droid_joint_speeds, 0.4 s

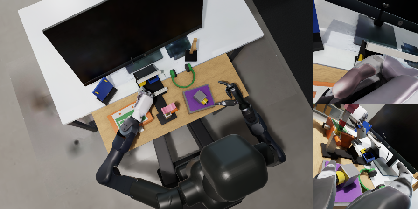R joints 13 -30 -2 -17 1 -25 -6, 326 -246 176, 52 85 -8, 73 -40 55, 98, tips 19 63 174, 20 177 182, 0 92 117, -19 97 120, -36 104 117. L joints -41 46 -48 -10 92 -8 4, 497 96 152, 80 -15 -58, 7 -94 34, 31, tips -3 93 164, -2 143 176, 10 97 113, 24 100 112, 41 104 109. Camera 177 167 1456, 18 -8 -98, -44 -90 0

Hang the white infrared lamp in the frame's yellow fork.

[0.00, 0.00, 0.00, 0.00, 0.00, 0.00, 0.00, 0.00, 0.000, 0.000, 0.000, 0.000, 0.000, 0.000, 0.000, 0.000, 0.000, 0.000, 0.000, 0.000, 0.000, 0.000, 0.000, -0.31, -0.05, -0.42, 0.28, 0.54, 0.01, 0.23, 1.00, 0.000, 0.000, 0.000, 0.000, 0.000, 0.000, 0.000, 0.000, 0.000, 0.000, 0.000, 0.000, 0.000, 0.000, 0.000]
